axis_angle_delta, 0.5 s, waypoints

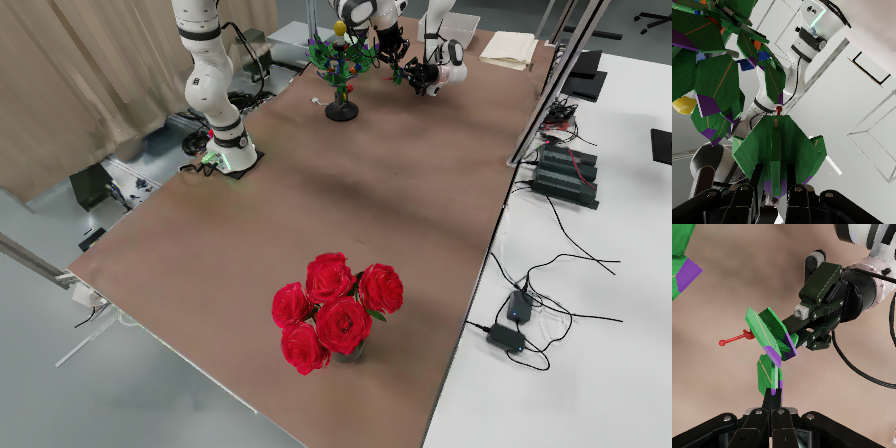R 445 -23 278, 22 32 -92, 82 45 35, 4. L 451 49 217, -51 -82 27, 57 -56 -61, 21. Camera 859 -1159 866, -32 51 -80, 86 50 -3

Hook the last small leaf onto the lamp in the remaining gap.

right position: 0.1 0.0 0.0; rotation: 0.63 -0.75 -0.23 0.3; gripper: 0.0
left position: 1.0 1.6 -0.4; rotation: -0.98 0.20 0.08 0.3; gripper: 2.1
